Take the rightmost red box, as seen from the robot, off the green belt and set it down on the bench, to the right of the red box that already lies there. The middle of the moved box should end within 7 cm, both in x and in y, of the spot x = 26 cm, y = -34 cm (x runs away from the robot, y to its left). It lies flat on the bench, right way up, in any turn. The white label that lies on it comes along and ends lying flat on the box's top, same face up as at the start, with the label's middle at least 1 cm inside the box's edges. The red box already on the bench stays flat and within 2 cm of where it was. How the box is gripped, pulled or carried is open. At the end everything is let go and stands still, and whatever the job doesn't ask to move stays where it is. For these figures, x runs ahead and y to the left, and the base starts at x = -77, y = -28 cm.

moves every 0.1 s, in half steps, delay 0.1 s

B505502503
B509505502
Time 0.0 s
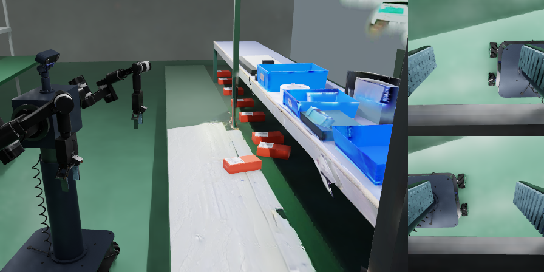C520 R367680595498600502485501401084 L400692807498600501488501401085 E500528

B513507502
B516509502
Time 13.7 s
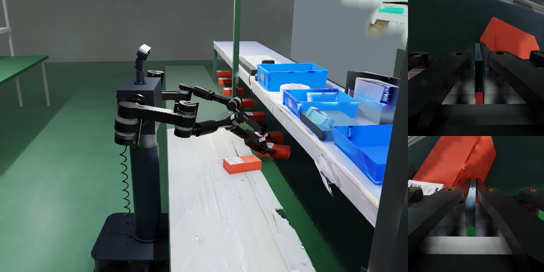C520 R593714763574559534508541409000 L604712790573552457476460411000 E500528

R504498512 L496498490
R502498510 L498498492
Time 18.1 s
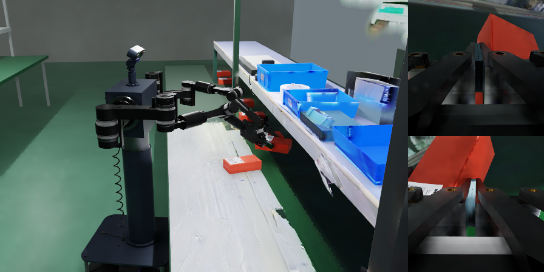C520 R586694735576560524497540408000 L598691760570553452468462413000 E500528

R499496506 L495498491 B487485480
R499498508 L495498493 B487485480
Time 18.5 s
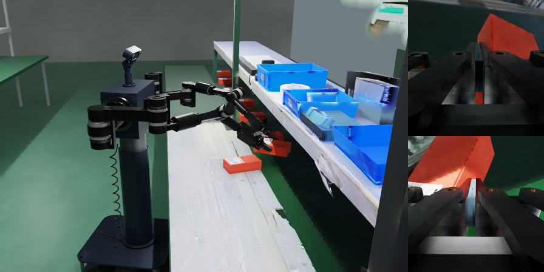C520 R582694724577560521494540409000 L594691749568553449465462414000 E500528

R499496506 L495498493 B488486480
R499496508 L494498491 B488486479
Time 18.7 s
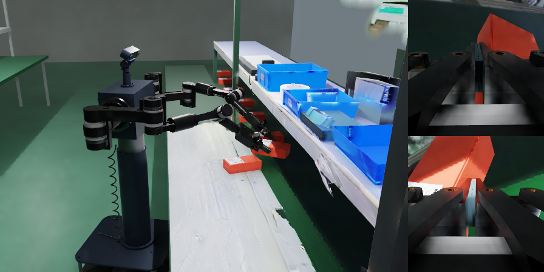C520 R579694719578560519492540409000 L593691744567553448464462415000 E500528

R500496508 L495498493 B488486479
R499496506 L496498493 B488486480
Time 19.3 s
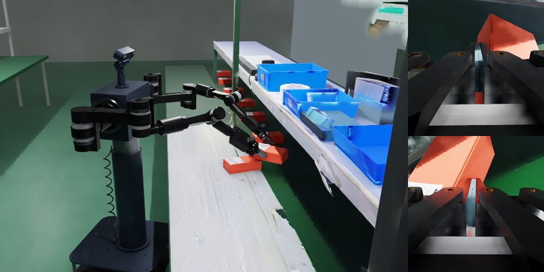C520 R572694703579560515487540409000 L587691727564553444459462417000 E500528

R500498508 L494498491 B494493491
R500496506 L494498493
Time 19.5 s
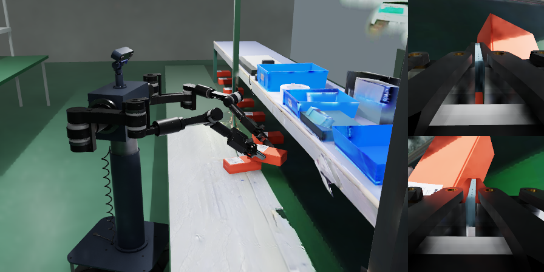C520 R570694699579560513485540410000 L585691722563553443457462418000 E500528

R500496506 L494498493
R500496508 L496498493
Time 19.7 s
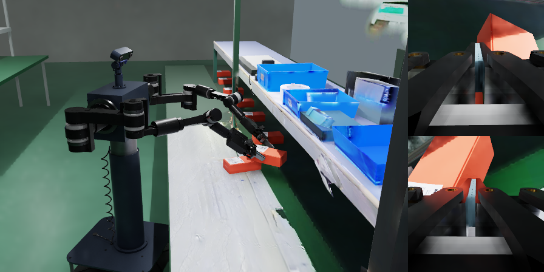C520 R569695697579560513484540410000 L584691720562553442456462418000 E500528

R500496508 L496498493
R500496508 L493498491
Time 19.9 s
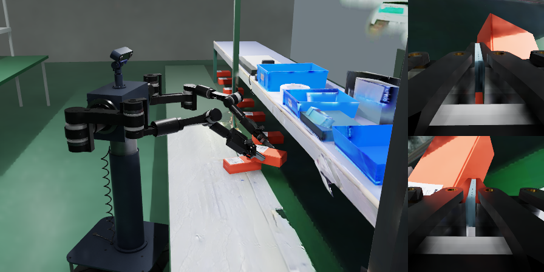C520 R569695697579560513484540410000 L584691720562553442456462418000 E500528

R493496498499500498500 L489498482498502499500
R484496488499502498500 L482498474498504499500
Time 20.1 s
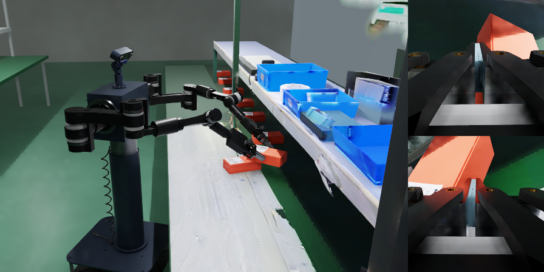C520 R569694697579560512484540410000 L584691720562553442456462418000 E500528

R473496470500504500500 L471496454498508501500
R463498456500506500500 L460498439498508501500
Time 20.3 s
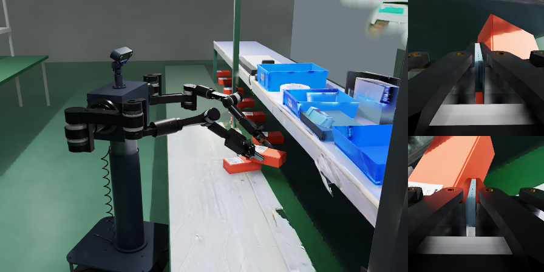C520 R566694694579560511482541410000 L582691717561552441455462419000 E500528

R455496442499508498500 L452498424498510501500
R448496433499508498500 L445498415500512500500
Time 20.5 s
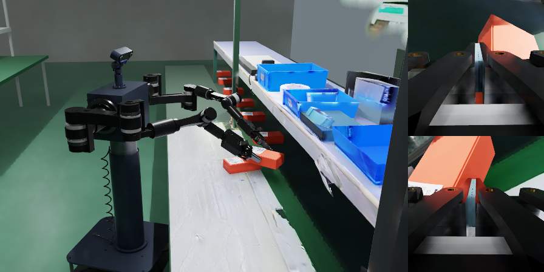C520 R562694689580560509479541411000 L579691711560552439453462420000 E500528

R445502430500508500500 L445502413500512500500
R447506429500510500500 L445506413498514501500
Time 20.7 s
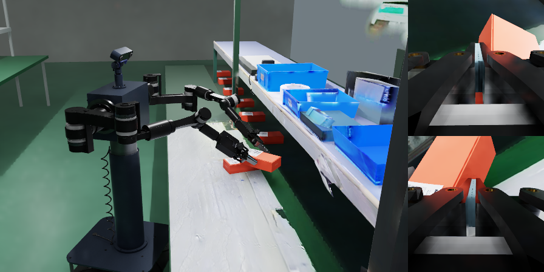C520 R556694682580560506476541412000 L574691703558552437450462422000 E500528

R448518431499510498500 L443518412499514502500
R448530431499508498500 L443530414499512502500
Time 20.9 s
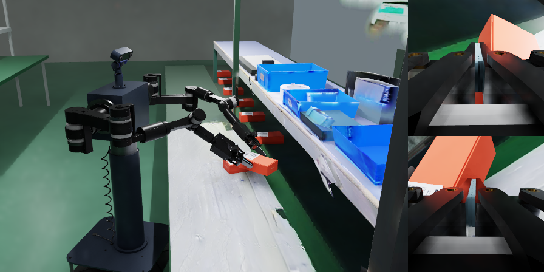C520 R550695674580559502472541413000 L569693694555552435446463425000 E500528

R454542440498506501500 L448542423498510501500
R461550449500506500500 L455548434498510501500
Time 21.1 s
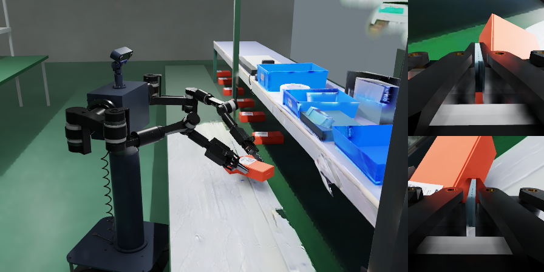C520 R544700666580559499469541414000 L564697686552553433443462427000 E500528

R472548466500504500500 L466546453498508501500
R484542481500502500500 L474542468
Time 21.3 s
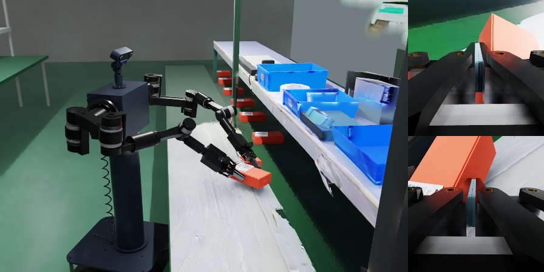C520 R540705661580560497467541415000 L560702680550552431441463429000 E500528

R493530496 L484530482
R499522504 L491520490
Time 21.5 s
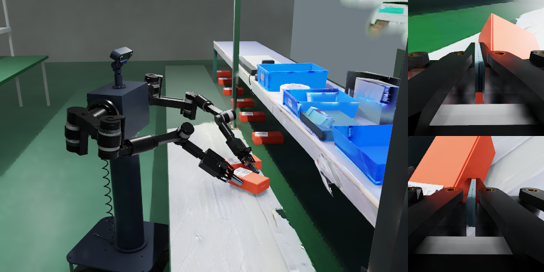C520 R539709658580560496465540415000 L559707677549552430440462429000 E500528

R502512506 L494512493
R500508506 L492508494
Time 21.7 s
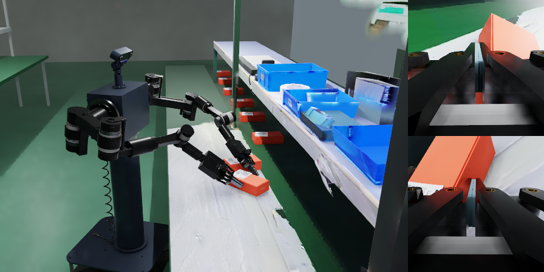C520 R538712658580560496465540415000 L559709677549552430440462430000 E500528

R497502503 L497502497
R493500498 L502500501
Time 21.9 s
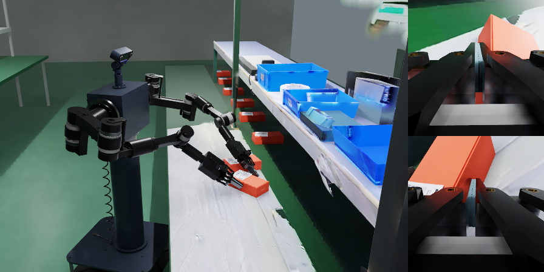C520 R538712658580560496465541416000 L559709677549552430440462430000 E500528

R488498493 L506498507
R485498490 L511496511
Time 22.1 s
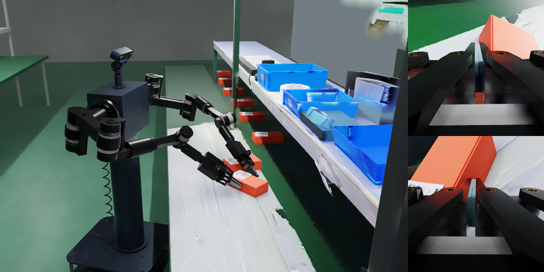C520 R537712659580559497466541415000 L558709677548552429439462430000 E500528

R487492485 L515492515
R487488485 L512488513
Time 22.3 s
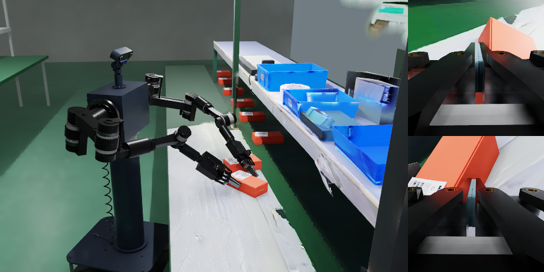C520 R536711658581559498467542415000 L558709677547552429439461431000 E500528

R491476490 L511478509
R493468491 L508466506
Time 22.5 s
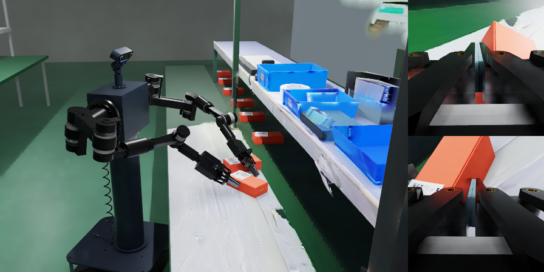C520 R535710657581559498468542415000 L560707679547552429439460431000 E500528

R493464491 L507464509
R493464491 L507466509
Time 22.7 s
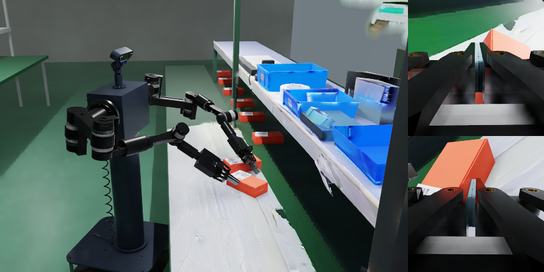C520 R534706656581559498468542415000 L560704679547552429439460431000 E500528

R496480495 L505480505
R501494498 L502494501
